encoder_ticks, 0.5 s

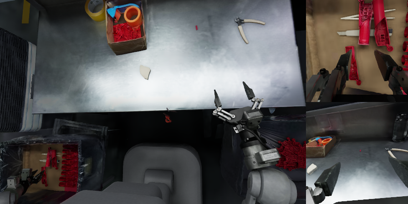R joints -98 65 74 135 40 -34 -25, 417 -329 174, 93 26 -25, 27 -96 -2, 88. L joints 125 -54 -71 -79 -16 16 31, -15 712 -236, 24 23 -94, 0 -97 -23, 42. Camera 301 -206 781, 11 20 -97, 2 -98 -20
935,2791,2885,3585,2501,1663,1764,88,3469,1439,1239,1152,1865,2228,2399,42

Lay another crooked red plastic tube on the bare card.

935,2791,2885,3585,2501,1663,1764,88,3467,1430,1246,1125,1876,2226,2380,38
